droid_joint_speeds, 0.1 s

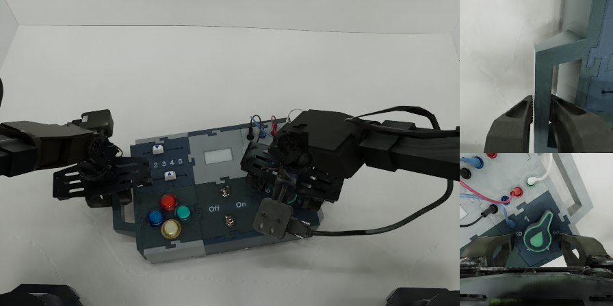R joints 42 7 36 -3 48 -112, 234 -84 104, 0 0 -100, -39 -92 -1, 67. L joints -21 0 51 0 38 -32, 232 207 75, -1 -1 -100, 17 -99 1, 14. Camera -24 9 750, 46 0 -89, 0 -100 0

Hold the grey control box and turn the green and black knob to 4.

[0.02, 0.00, -0.03, 0.01, 0.00, -0.02, 0.06, 0.00, 0.00, 0.00, 0.00, 0.00, 0.00, 1.00]
